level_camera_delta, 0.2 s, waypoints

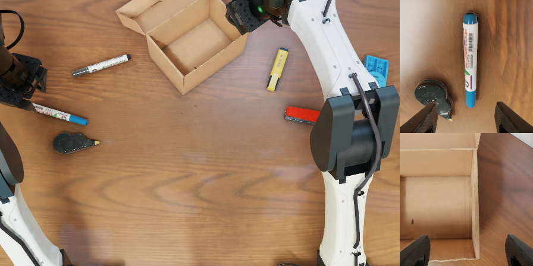R 108 756 533, -34 84 43, 78 0 62, 59. L -322 822 352, 15 99 -6, 31 1 95, 46. Camera 914, 3 95 32, 100 -3 0

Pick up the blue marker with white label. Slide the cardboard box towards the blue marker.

R499499507501499502499 L496499503500498501499
